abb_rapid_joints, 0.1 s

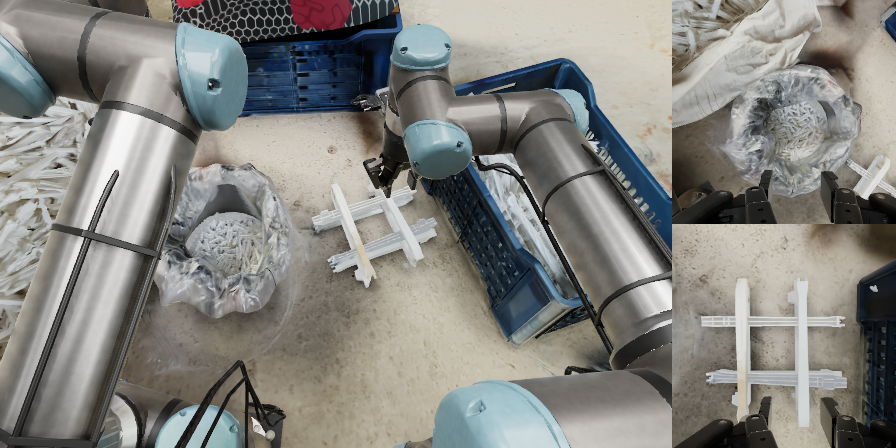R joints 99 -89 104 -103 -91 166, 453 -38 216, -4 -2 -100, 39 -92 0, 44. L joints 78 -107 91 -74 -90 112, 373 300 413, 0 0 -100, 83 -56 0, 44. Camera -31 46 963, 47 3 -88, 6 -100 0
T_ROB_R: MoveAbsJ [98.9,-88.7,103.6,-102.5,-90.6,165.8], vmax, fine, tool0;
T_ROB_R: g_MoveTo 44.1;
T_ROB_L: MoveAbsJ [78.3,-106.9,90.7,-73.9,-90.0,112.5], vmax, fine, tool0;
T_ROB_L: g_MoveTo 43.9;

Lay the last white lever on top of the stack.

T_ROB_R: MoveAbsJ [99.1,-89.7,102.4,-100.4,-90.6,165.9], vmax, fine, tool0;
T_ROB_R: g_MoveTo 43.7;
T_ROB_L: g_MoveTo 43.5;
